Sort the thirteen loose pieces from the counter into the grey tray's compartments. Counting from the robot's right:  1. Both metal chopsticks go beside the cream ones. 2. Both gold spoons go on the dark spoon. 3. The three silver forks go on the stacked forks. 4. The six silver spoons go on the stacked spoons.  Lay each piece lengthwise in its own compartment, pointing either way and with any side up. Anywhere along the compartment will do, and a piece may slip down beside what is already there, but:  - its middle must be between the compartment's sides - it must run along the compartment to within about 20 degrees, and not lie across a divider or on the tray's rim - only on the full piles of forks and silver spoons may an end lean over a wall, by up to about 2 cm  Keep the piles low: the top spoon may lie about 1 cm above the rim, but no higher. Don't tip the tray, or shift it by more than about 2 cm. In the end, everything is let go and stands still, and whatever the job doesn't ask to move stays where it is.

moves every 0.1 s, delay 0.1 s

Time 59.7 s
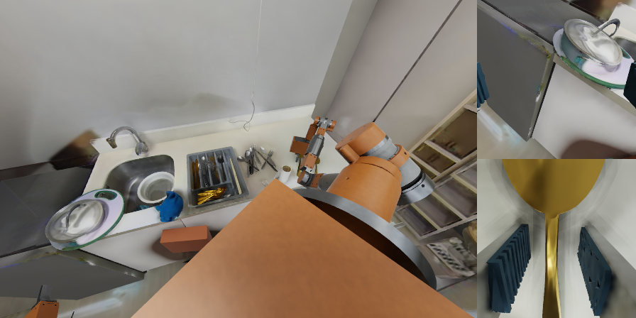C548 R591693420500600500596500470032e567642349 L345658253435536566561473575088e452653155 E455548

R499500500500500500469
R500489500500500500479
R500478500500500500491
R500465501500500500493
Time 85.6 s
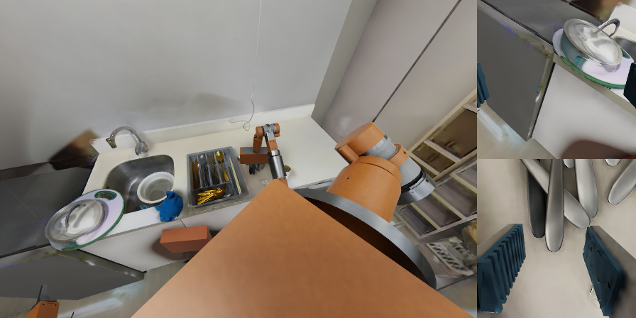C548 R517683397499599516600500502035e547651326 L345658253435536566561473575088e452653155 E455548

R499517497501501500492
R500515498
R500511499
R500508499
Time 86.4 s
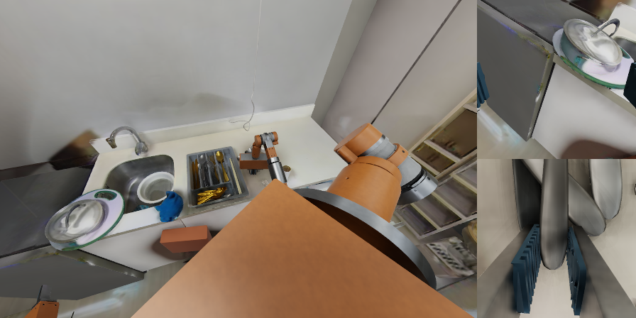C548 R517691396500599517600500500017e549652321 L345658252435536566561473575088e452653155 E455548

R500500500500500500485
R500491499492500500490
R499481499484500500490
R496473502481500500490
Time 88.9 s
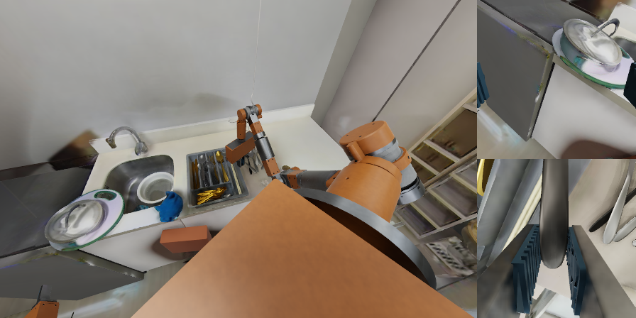C548 R497666391500600499564501577017e540640348 L345658252435536566561473575088e452653155 E455548

R464498513500452500490
R464498513500452499490
R464498514501451500490
R464498514501451500490
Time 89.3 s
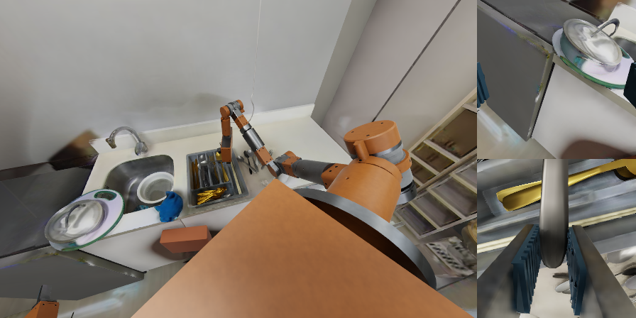C548 R481666397500600499492501600017e535632359 L345658252435536566561473575088e452653155 E455548

R464498513500451500490
R463497513500452499490
R464498513501452499490
R464498512500451500490
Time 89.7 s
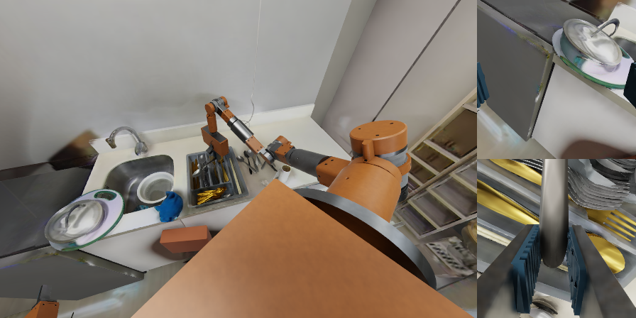C548 R465666403500600500425500566017e527621367 L345658252435536566561473575088e452653155 E455548

R466499512500451500490
R469502511500452499490
R475511509494462500490
R481520506488473499490
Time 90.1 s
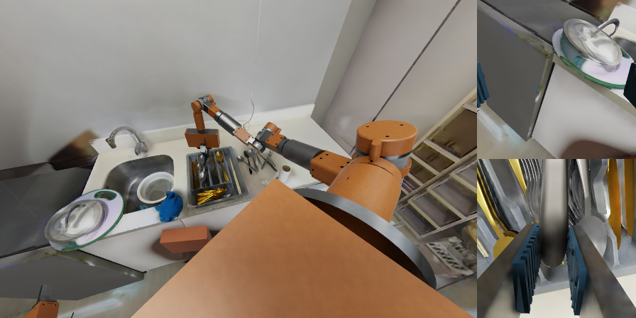C548 R450667408500600498400500499017e517610371 L345658252435536566561473575088e452653155 E455548

R488522503492486499490e471476495
R498526500497497499490
R498520497
R500515499
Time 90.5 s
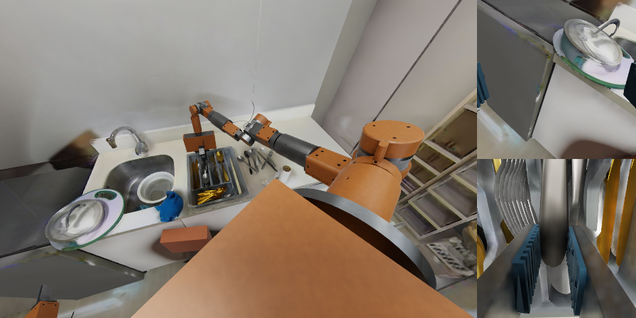C548 R447677409503599489402500480017e506601370 L345658252435536566561473575088e452653155 E455548

R501507499500500500514
R500501500500500500507
hold
hold
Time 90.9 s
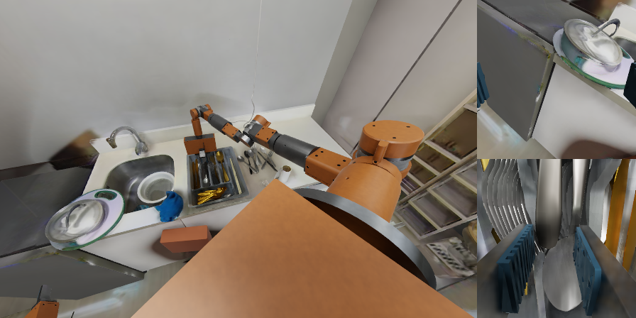C548 R446680408502599488402500480025e506601369 L345658252435536566561473575088e452653155 E455548

hold
hold
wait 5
R501488500503502500500
R500476500505504501500
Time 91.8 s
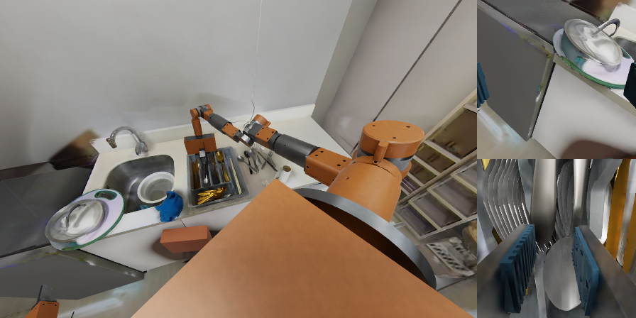C548 R446679408503599489402500481024e507602369 L345658252435536566561473575088e452653155 E455548

R510469501507516501500
R519462504509527501500
R530478506506538500500
R539496505502548500500
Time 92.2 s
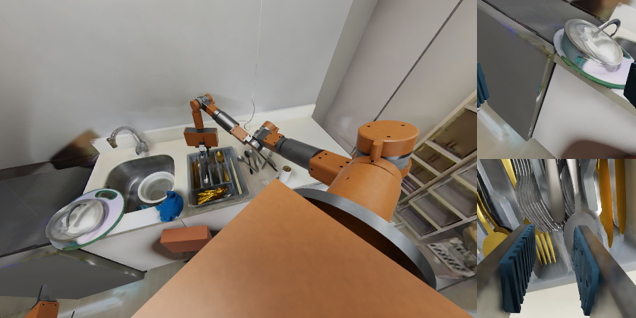C548 R452665409500600499401500513024e517610370 L345658252435536566561473575088e452653155 E455548

R543503505500551500500e526528491
R546506505500551500500e525528489
R545507504500551501500
R545507504500551500500
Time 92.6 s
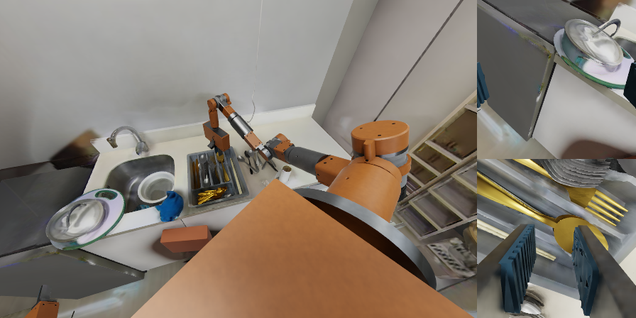C548 R471666412500600500439500580024e528621368 L345658253435536566561473575088e452653155 E455548

R545506505500551500508
R544505505500551500508
R544506504500550501511
R543506504500550501508
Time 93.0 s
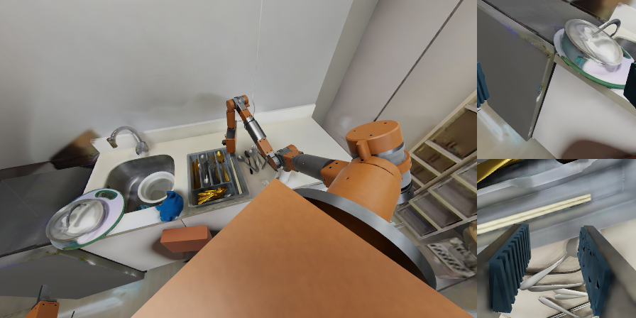C548 R490668414500600500515500599034e537629364 L345658252435536566561473575088e452653155 E455548

R537513503496546496508
R531519502493541492505
R518522500489524488500
R507524499485509485500
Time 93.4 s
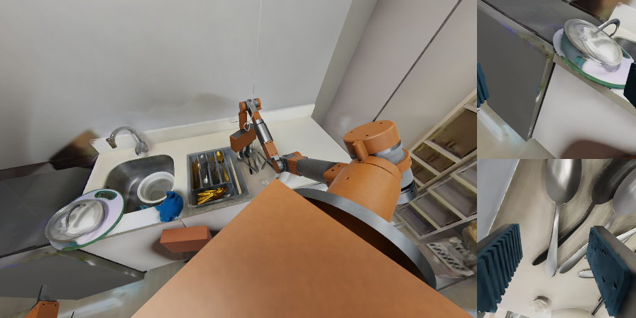C548 R506675415508599491572501569043e540631362 L345658253435536566561473575088e452653155 E455548

R502519499491503491500
R500513499
R500506500
hold
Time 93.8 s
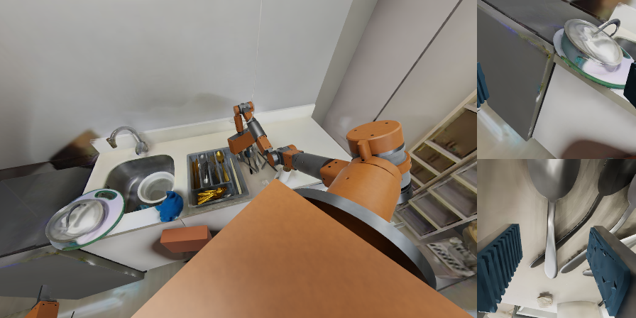C548 R507682415518597481575500566043e535626366 L345658252435536566561473575088e452653155 E455548

hold
hold
R498506500500501500482
R497512500500501500482
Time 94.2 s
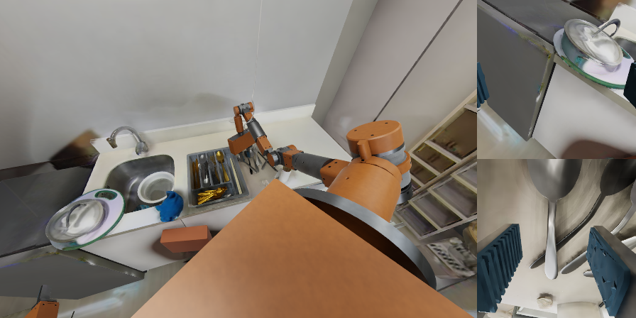C548 R507683415517597481576500566040e535626365 L345658252435536566561473575088e452653155 E455548

R498515499499500500482
R498516500499500500489
R499513500500500500494
R500510499
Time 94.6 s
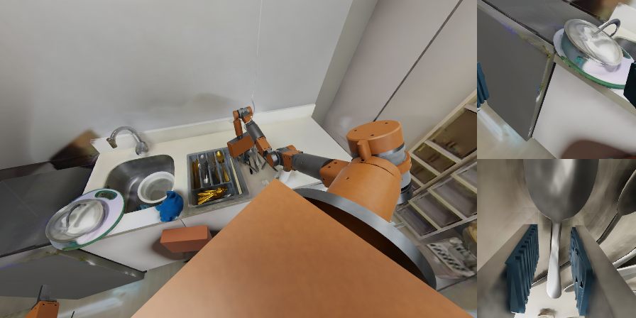C548 R506689415517596480576500565020e535626365 L345658252435536566561473575088e452653155 E455548

R500505499500501500481
R500501500500501500481
R500500500500500500491
R500500500500500500491
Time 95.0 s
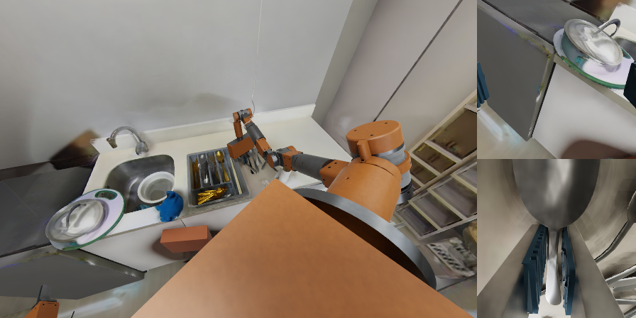C548 R505691415517597480576500565010e535627365 L345658252435536566561473575088e452653155 E455548

R500500500500500500491
R500490500
R501480500
R500468501
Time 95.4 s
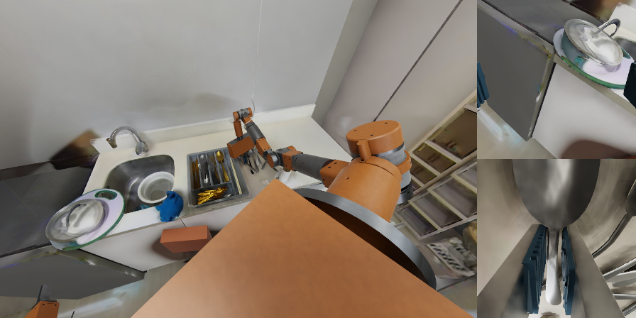C548 R505689415517596480576500565010e534626365 L345658252435536566561473575088e452653155 E455548

R500460501
R499469502
R499481501
R500492501
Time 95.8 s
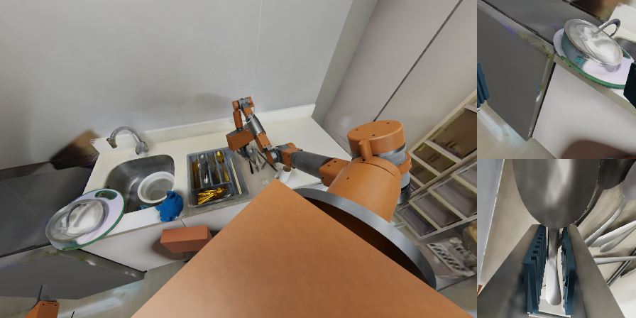C548 R505675415517597480576500565010e534624367 L345658252435536566561473575088e452653155 E455548

R500498501
hold
hold
R498496500507501506491
R495492501515502512491
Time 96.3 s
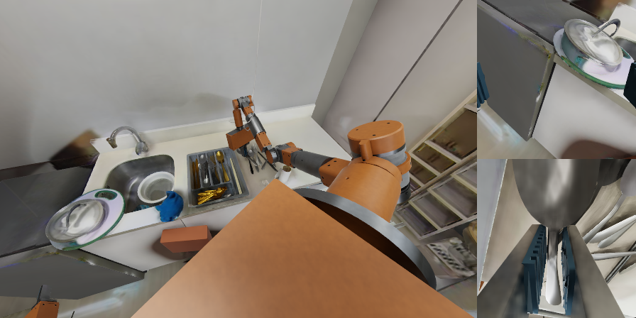C548 R505673415515597482576500565010e534625366 L345658252435536566561473575088e452653155 E455548

R474490498514507511491
R455490493510511508491
R442491492505512504491
R437494491501512501491
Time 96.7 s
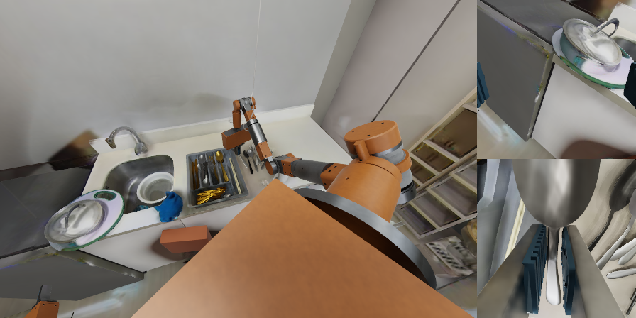C548 R492669414501600499584500554010e531630358 L345658253435536566561473575088e452653155 E455548

R435494491500512500491
R435493492500513500491
R435492492500513501491
R435492491500512501491
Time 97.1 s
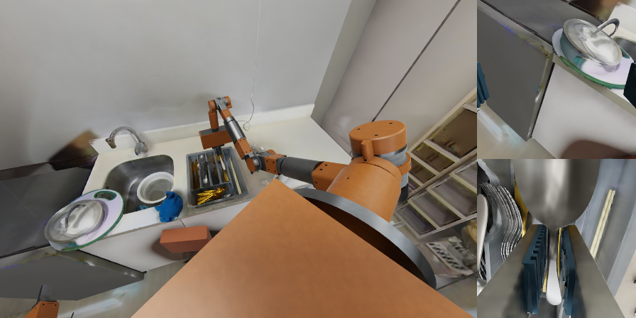C548 R465667411500600500594500535010e512620357 L345658252435536566561473575088e452653155 E455548

R447505491488511497491
R460515490480510498491
R480510492487505499491e485451523
R494498496495501500491e491484504 Le497511501
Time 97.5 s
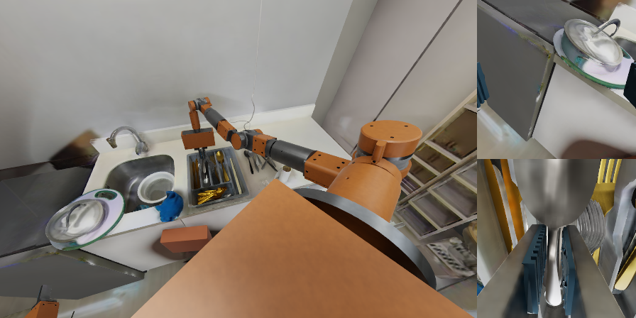C548 R445670408502599485598501521010e499599363 L345658252435537566561473575088e452653155 E455548

R494499496
hold
L500498499
L500498499
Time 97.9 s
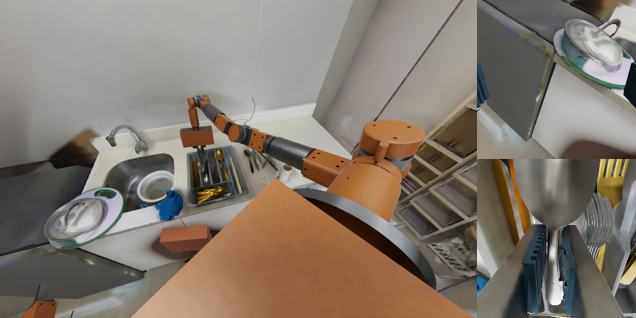C548 R444668407501598482598502520010e497593364 L345656253435536566561473575088e452653155 E455548

hold
hold
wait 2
R504501497 B505500499
R506501494 B509500499
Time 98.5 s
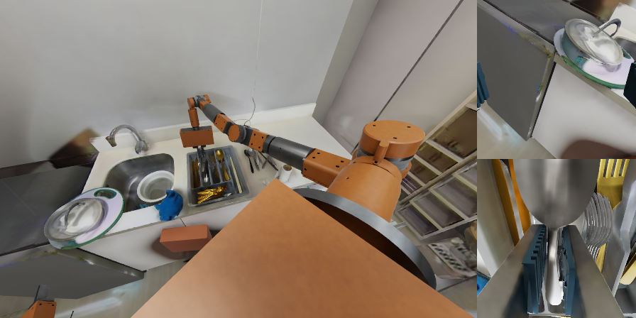C548 R444667407501598482598503520010e497594364 L345656253435536566561473575088e451653155 E455548

R506501494 B514500500
R507502492 B516500500
R507502492 B517500500
R507501493 B517500500
